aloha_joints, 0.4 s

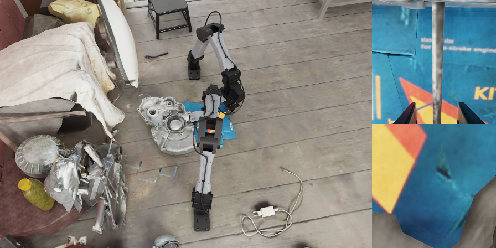R joints 118 111 75 -54 0 88, -165 -127 25, 0 0 -100, 50 -87 0, 98. L joints -98 128 107 -71 -4 -109, -52 13 49, 7 3 -100, 18 -98 -2, 33. Camera 72 773 1296, -1 -52 -85, -100 2 0
[-1.716, 2.241, 1.872, -1.241, -0.065, -1.898, 0.33, 2.060, 1.941, 1.313, -0.941, -0.007, 1.539, 1.00]

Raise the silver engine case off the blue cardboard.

[-1.714, 2.246, 1.827, -1.192, -0.066, -1.878, 0.33, 2.058, 1.963, 1.295, -0.909, -0.007, 1.536, 1.00]
